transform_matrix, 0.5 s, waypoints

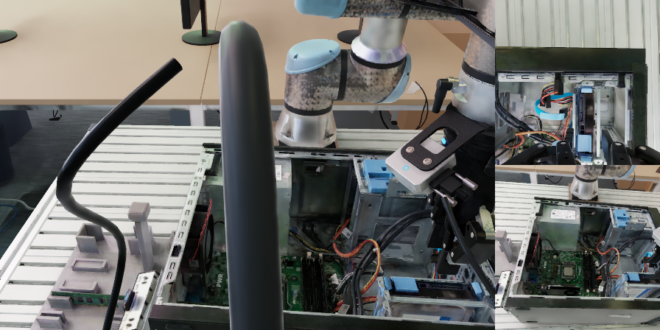R 576 93 215, 0 0 -100, 100 -6 0, 36. Camera 916 -118 567, -82 -2 -57, -3 100 0
matrix: 0.055 0.998 0.001 0.576 0.998 -0.055 -0.003 0.093 -0.003 0.001 -1.000 0.215; gripper: 0.036

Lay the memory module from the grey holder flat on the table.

matrix: 0.055 0.998 0.001 0.593 0.998 -0.055 -0.003 -0.093 -0.003 0.002 -1.000 0.210
